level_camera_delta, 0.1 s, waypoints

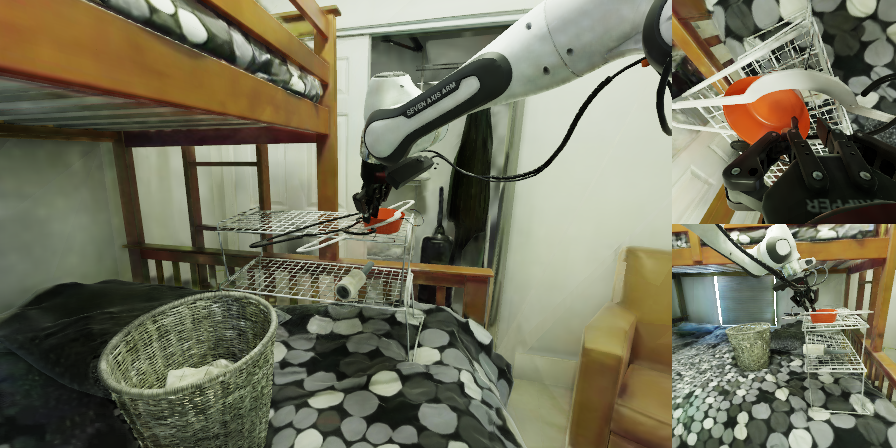R 90 154 835, -4 90 43, -69 28 -67, 30. Camera 556, 0 21 98, 100 0 0

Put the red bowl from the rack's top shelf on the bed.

R499516508502500502501
